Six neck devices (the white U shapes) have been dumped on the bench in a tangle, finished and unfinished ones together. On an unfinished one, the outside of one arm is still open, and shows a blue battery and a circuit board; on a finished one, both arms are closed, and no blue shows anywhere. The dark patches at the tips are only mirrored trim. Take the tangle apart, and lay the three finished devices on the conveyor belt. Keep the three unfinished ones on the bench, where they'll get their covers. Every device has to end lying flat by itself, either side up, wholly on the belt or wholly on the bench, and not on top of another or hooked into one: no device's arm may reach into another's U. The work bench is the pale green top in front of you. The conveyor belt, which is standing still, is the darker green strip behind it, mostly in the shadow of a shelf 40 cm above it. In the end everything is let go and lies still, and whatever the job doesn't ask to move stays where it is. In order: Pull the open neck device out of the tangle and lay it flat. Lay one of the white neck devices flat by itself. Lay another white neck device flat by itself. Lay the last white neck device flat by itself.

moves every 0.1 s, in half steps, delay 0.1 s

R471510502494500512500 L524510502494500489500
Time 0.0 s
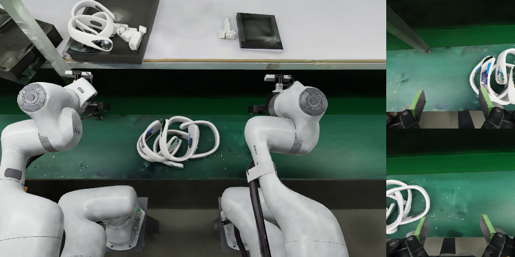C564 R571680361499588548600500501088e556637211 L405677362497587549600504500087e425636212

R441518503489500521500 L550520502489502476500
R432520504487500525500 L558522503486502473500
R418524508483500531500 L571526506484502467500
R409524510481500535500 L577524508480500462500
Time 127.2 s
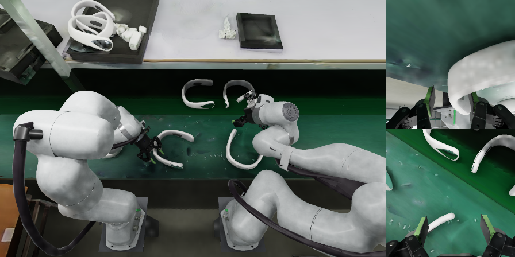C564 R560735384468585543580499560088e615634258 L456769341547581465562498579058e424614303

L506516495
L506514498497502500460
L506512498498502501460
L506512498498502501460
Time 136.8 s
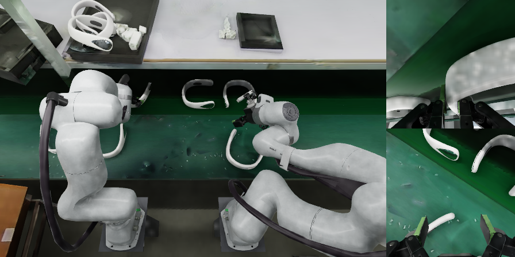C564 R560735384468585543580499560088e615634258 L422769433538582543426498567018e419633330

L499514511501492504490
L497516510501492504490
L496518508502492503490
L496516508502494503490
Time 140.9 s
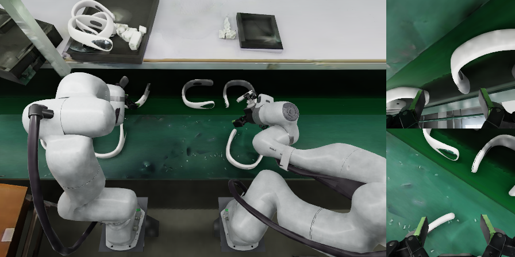C564 R560735384468585543580499560088e615634258 L416756423534582547422497563088e419622318

L493476465
L492476471
L492476473
L490474475
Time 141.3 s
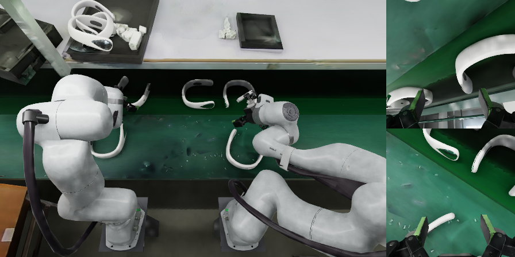C564 R560735384468585543580499560088e615634258 L415755418534582546422497563088e419620314

L490472475
L494474479
L495476484
L496480488
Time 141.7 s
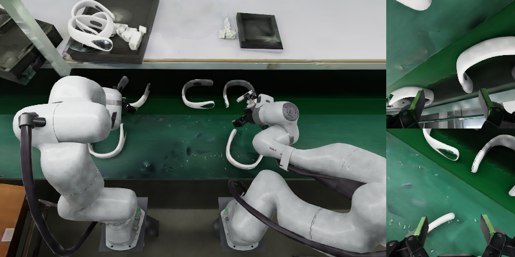C564 R560735384468585543580499560088e615634258 L415753416534582546423497563088e419619312

L495482491
L497484492
L495484494
L496484495
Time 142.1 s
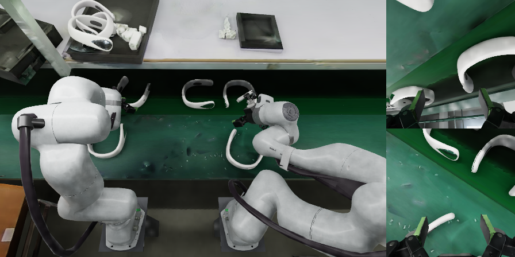C564 R560735384468585543580499560088e615634258 L414753415534582545423497564088e418618311

L499488496
L502494496
L504500499
L504502499
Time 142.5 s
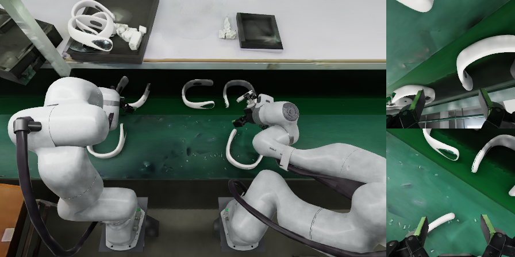C564 R560735384468585543580499560088e615634258 L414751415535582545423497564088e418617309

L501504502
L500504503
L497502502
L497502502
L497502502
L498502504
L498502504
L498502504
L498502504
L498502504
L498502504
L498502504
L498502504
L498502504
L498502504
L500502503
L500504503
L501504502
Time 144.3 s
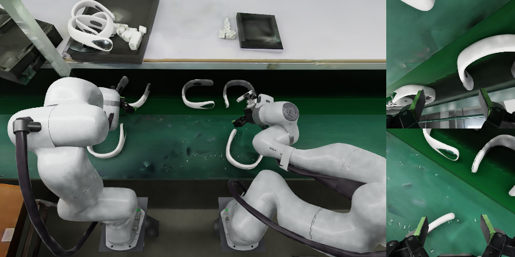C564 R560735384468585543580499560088e615634258 L414751414535582545423497564088e418617309

L500504500
L500504500
L500504500
L501504502
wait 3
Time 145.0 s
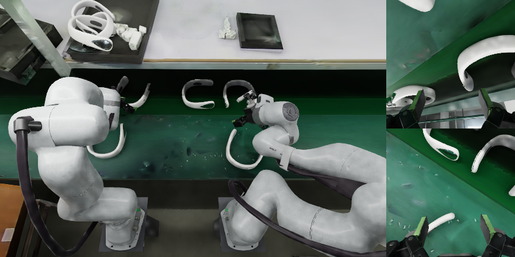C564 R560735384468585543580499560088e615634258 L414751415535582545423497564088e418617309

done
